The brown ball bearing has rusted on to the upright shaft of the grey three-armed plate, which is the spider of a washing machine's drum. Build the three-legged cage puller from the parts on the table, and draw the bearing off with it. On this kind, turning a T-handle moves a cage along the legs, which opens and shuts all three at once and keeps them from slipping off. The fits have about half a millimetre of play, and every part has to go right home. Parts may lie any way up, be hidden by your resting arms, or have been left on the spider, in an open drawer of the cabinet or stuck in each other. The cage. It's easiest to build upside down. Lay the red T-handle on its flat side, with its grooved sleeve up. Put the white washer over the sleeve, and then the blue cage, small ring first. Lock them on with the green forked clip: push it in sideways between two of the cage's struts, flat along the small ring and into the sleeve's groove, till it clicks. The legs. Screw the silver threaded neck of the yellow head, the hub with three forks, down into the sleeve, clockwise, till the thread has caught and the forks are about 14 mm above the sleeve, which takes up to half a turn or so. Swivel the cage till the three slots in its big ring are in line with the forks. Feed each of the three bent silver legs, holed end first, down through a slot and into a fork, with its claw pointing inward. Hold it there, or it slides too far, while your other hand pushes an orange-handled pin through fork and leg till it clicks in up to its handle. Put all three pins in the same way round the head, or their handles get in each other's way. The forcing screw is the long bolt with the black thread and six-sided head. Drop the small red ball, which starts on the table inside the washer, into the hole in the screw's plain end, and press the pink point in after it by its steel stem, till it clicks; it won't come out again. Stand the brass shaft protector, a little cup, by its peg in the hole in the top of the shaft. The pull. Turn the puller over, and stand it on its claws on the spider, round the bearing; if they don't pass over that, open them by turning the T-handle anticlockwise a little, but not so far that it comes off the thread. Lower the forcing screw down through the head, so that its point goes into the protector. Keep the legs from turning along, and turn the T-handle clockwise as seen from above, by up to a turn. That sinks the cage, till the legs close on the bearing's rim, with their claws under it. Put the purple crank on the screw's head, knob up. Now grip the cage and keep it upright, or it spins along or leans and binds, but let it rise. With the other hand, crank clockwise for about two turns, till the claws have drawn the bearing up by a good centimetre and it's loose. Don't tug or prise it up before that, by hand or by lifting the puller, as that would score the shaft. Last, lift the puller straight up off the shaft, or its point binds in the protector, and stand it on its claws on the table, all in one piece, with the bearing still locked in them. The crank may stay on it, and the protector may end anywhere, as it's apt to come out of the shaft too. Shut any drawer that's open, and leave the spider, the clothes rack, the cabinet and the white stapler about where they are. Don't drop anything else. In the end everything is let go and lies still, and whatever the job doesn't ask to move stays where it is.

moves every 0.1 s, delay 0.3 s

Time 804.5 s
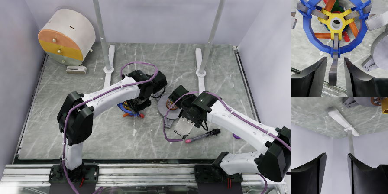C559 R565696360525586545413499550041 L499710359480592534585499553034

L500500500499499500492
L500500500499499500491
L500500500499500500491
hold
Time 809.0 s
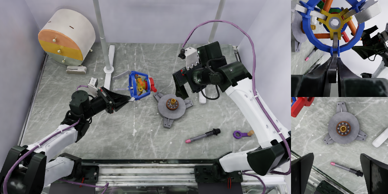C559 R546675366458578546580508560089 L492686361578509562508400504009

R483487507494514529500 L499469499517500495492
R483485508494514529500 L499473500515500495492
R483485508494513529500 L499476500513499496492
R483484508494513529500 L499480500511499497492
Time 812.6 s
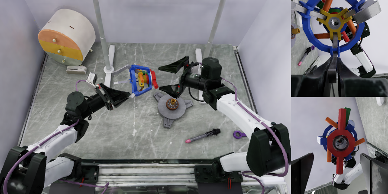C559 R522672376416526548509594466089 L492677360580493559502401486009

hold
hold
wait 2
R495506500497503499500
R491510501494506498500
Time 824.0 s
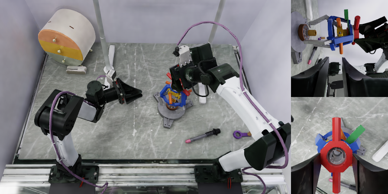C559 R541682376457574553580504559056 L505698375591499542500400498026

R502492500505499499490 L522512511500504499500
R503493498504499498490 L520510508500504499500
R503494498503499499490 L518507506501503499500
R502496499 L519508506501503499500
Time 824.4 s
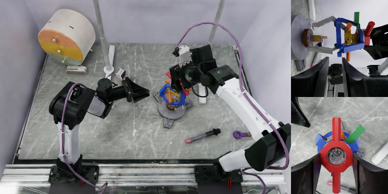C559 R541682377456571555580503560056 L513705379593500536500400501026

L518510505501503499500
R501503501 L515508504500503499500
R501503501 L514504506
R501503501 L513502506
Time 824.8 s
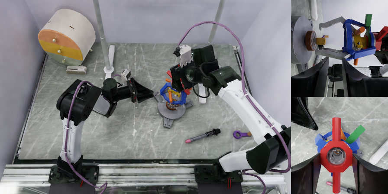C559 R541679377456569557580501561056 L519709380595501533500400502026

R501502501 L513501506
R500502501 L513502506
L513502507
L510501506
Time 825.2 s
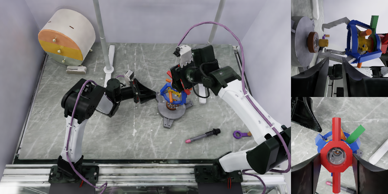C559 R541680377456570557579500561056 L521711380595501531500400503026

L508500506
L505500505
L505500505
L505500505
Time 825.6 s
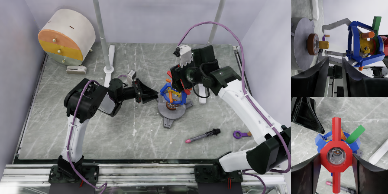C559 R541680377456570557579500561056 L523711381595501530500400502026

L505500505
L504500504
L502500502
hold
hold
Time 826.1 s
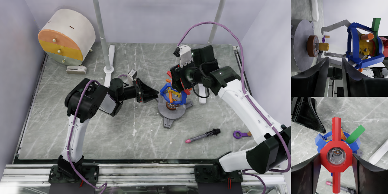C559 R541680377456570557579501561056 L524711382595500531500400502026

hold
R501501500501500499490
R502504500502500498490
R502506501
R503508501
R502504501
R501501502
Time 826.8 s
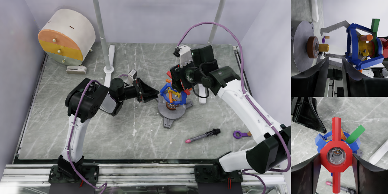C559 R541681377457570556580500561056 L525711382595500531499400502026

R501498502503500500490
R501497501503500500490
R501497501
R502497500
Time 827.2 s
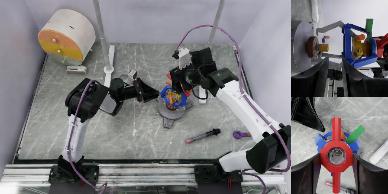C559 R542684377458571556580500560056 L525711382595500531499400502026

R502497500
R502497500
R501496500
R501495500
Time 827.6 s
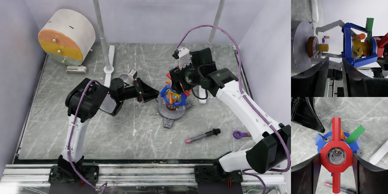C559 R542684377458571556580500560056 L525711382595500531499400502026

R501495499
R500497499
hold
hold
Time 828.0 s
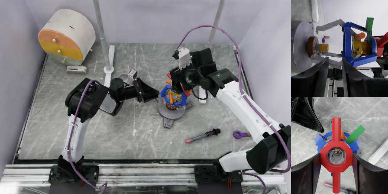C559 R542684377458570557580499560056 L525711382595500531499400502026

R499502500
R499502500
hold
hold
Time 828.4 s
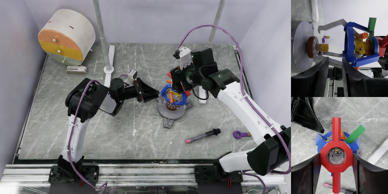C559 R542683377458569558580498560056 L525711382595500531499400502026

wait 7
R500505500
R500508500
R500512500
R500515500
R499513500 L505499500
R499510501 L508499500
R499507502 L511499500
R499502502 L509500499
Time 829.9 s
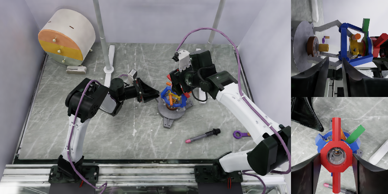C559 R542687377458571557580499561056 L525711382595500531499400501026

R499500502 L509501499499500502500
R500500501 L508502500
R500502500 L510502501
R500502499 L510502500
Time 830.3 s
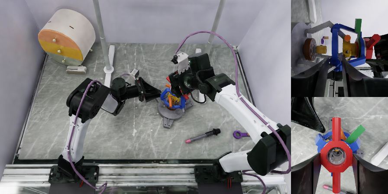C559 R542690377458571557580498561056 L527710382595499530499400500026

R501502499 L508503500
R501502498 L505505500
R502502497 L503505500
R502502497 L502506499
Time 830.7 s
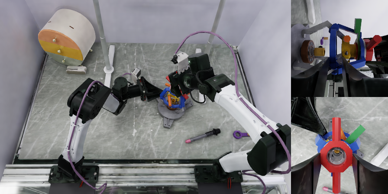C559 R542690377458570558579498561056 L529709382595498530498400500026

R502502497 L502506499
R502502497 L502504499
R502502497 L501503499
R502501497
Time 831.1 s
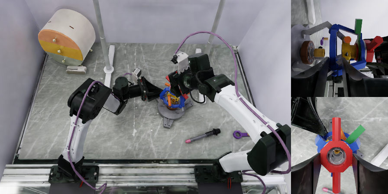C559 R541690378457569558579498561056 L530710383595499531499400501026

R501501498
R501501498
R501501498
R501501498
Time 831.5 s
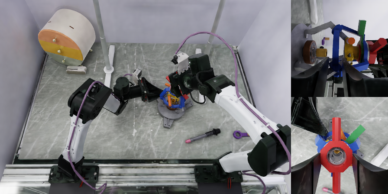C559 R542690377457569558579498561056 L530711382595501531501400502026

R501501498
R501501498
R501501498
R501501499
R501501499
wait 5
L506498502
L512498504
L512498504
L513501505500500500500
L511507506
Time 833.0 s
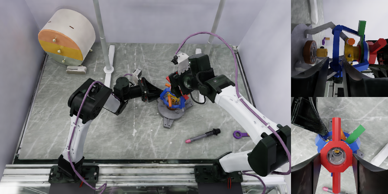C559 R542690377457569558579498561056 L530711382595501531501400501026

L512506506
L511506506
L509506505
L509506505
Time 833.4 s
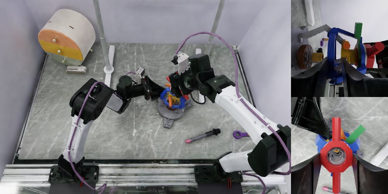C559 R542690377458570558580498560056 L534709383595499530500400499026

L510506505
L509506505
L506506504
L504506503
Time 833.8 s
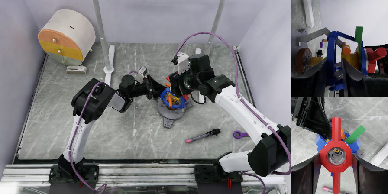C559 R542690377458570558580498560056 L537709384595500530500400499026

L502506502499500500474
L502506503499500500474
L502502502500500499484
L502500502500500499488
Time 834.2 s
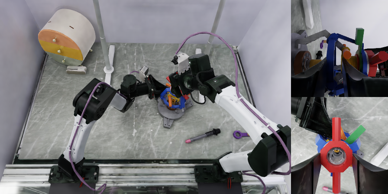C559 R542690377458570558580498560056 L538709385595500530500400500021

L501500502500499499488
L501500502500499499488
hold
R498501499
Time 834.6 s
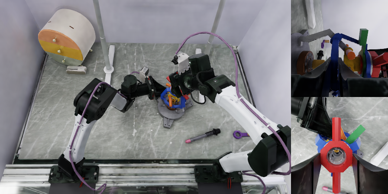C559 R542690377458570558580497560056 L538710385596501529501400501012

hold
hold
hold
hold
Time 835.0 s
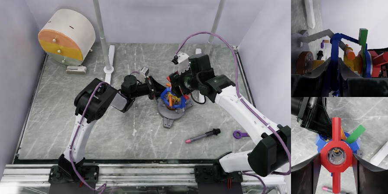C559 R542690377458570558580497560056 L538710385596500529500400500012

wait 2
R499500500 L499500501
L499499500500500500490
R499500500500500500516
R500500500500500500516
R500500500500500500516
R502501501 L498500499
R503501502 L498500498
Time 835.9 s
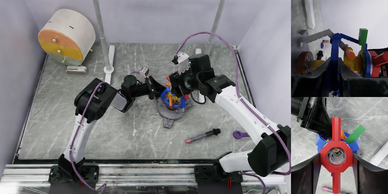C559 R542690377458570558580498560063 L539710385595500530500400500012

R503501502 L498499498
R503501502 L498499498
R503501502 L498500498
R503501502 L498500498
R507494496 L498500499
R510488490 L498500499
R516478482 L499500498
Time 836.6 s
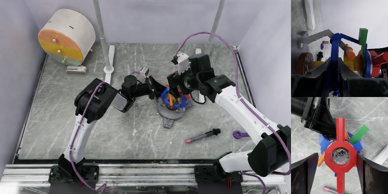C559 R541690377456569557579499561071 L539710385595500531500400500012

R522468473 L500500497
R519470476 L500500497
R515480483
R511494490
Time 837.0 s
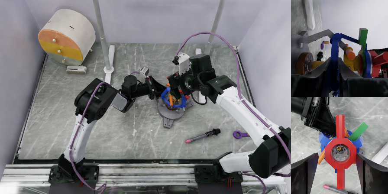C559 R543688375457570558579499561071 L539710385595500530500400500012

R509504494496500498500
R509504496497500498500
R513503494496505501464
R518503491494509503464
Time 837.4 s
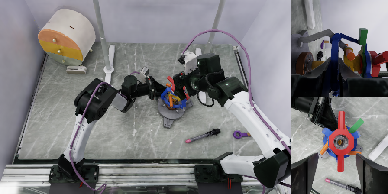C559 R545680370456567560579498561071 L539710385595500530500400500012

R521504488492513506474
R522504484491515508500
R522507482490516509500
R521510481489517509500
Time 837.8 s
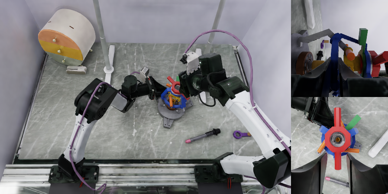C559 R548681370458568560582500557036 L539710385596500530500400500012

R520511481488517509500
R519512482488517509500
R520513482488517510500
R520514481488517510500
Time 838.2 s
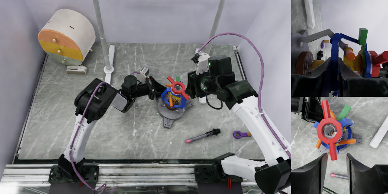C559 R554680368463568563590509543036 L539711385596500529500400500012

R519514481489516510500
R518514481489516510500
R517515481489516510500
R517517481488516510500
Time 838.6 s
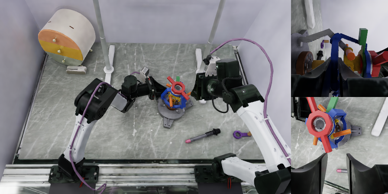C559 R561681364469570564595520524036 L539711385596500529500400500012

R517518481488516511500
R517519481488516511500
R516520481489516511500
R515520481489515511500
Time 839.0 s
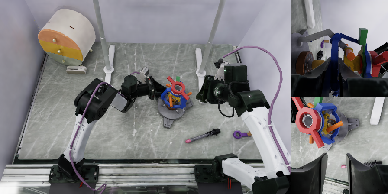C559 R566683362473571565595529509036 L539711385596500529500400500012

R514521481489515511500
R515521482489515511500
R514523482489515511500
R514524481489515511500
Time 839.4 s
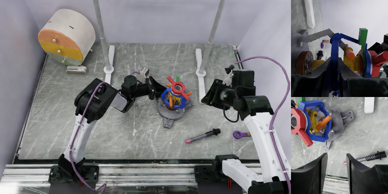C559 R572687358477573564592537491036 L539711385596500529500400500012

R513525481489515511500
R513525481489515512500
R512526482490515512500
R512527482490515512500
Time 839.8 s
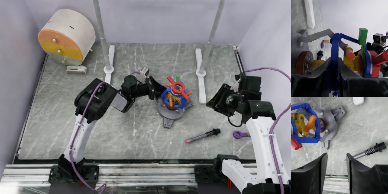C559 R578692355481576562586543473036 L539711385596500529500400500012

R511528481490515512500
R511527482491515512500
R511528483491514512500
R510528483491514513500
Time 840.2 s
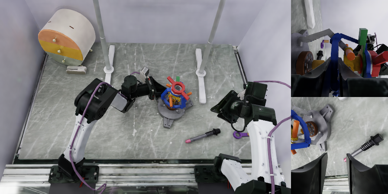C559 R584698352485579559576547456036 L539711385596500529500400500012

R510528485492514513500
R510528485493514512500
R509528486493514512500
R510529488493514512500
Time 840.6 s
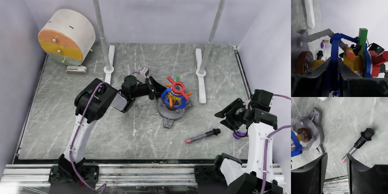C559 R590705348488582556563550440036 L539711385596500529500400500012

R509528489494513512500
R508525491495512511500
R505521492496510509500
R501514495498506507500
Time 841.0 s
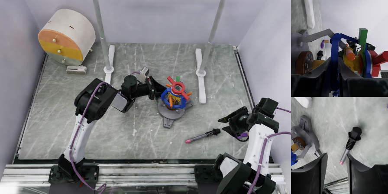C559 R595713344490585552548550428036 L539711385596500529500400500012

R497508496499503505500
R495505497500502505500
R494504497500501505500
R493505496499501505500
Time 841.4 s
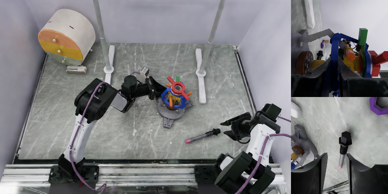C559 R598719343490587549538549421036 L539711385596500529500400500012

R493505495499501505500
R494504496499500504500
R495506498499500503500
R496508500
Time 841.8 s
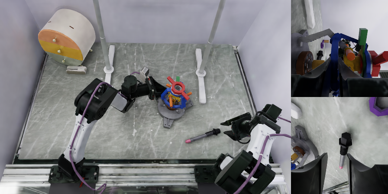C559 R598719343489586549536549421036 L539711385596500529500400500012

R497509501
R499509503
R500509504
R500509505
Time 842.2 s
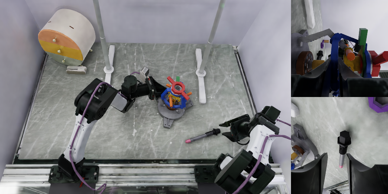C559 R597721342487586549534550420036 L539711385596500529500400500012

R500507504
R499503504
R500501503
R499500502
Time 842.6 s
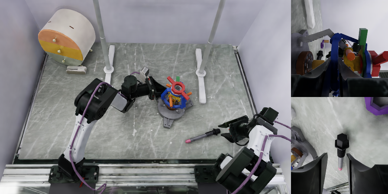C559 R597724342487587548533550420036 L539711385596500529500400500012

hold
hold
hold
hold
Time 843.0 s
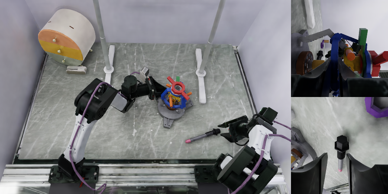C559 R597725343487587548533550420036 L539711385596500529500400500012

hold
hold
hold
R503507499500502499500
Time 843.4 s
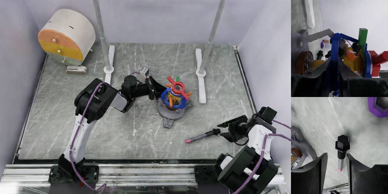C559 R597725343486586548534550420036 L539711385596500529500400500012

R504513498500504500500
R505517499500505500495
R505515501500504499495
R507510504500504499500
R507508506500503498500
R506508506500503499500
